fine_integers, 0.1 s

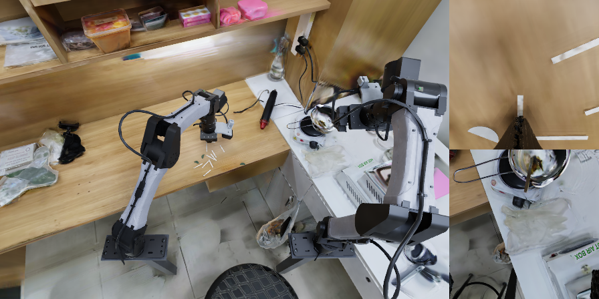R 276 -361 308, 45 -1 -89, -1 -100 1, 94. L 424 74 13, 0 1 -100, -100 -1 0, 2. Camera -162 17 857, 54 -1 -84, -1 -100 0
27558,-36119,30784,30454,-54,7275,9400,42445,7409,1315,-22239,22022,145,182

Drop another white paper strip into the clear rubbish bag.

27549,-36112,30785,30458,-55,7274,9400,41993,6995,1904,-22285,22063,-22,0
